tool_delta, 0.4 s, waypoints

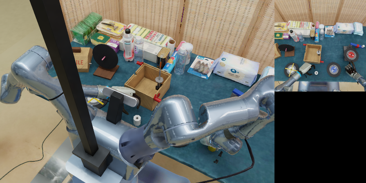R 358 873 562, 64 0 77, 0 100 0, 37, tips -19 94 120, -36 123 141, -40 79 99, -55 78 85, -68 79 71. L -23 897 658, 43 71 -56, 80 0 60, 51, tips -4 91 127, 12 130 149, 17 79 86, 33 80 75, 51 81 70. Camera 963, 0 76 65, 100 0 0

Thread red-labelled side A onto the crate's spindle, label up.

R499499517501499500463t505506486i502486495m500500500 L500500500500500500507t500500500i500499500
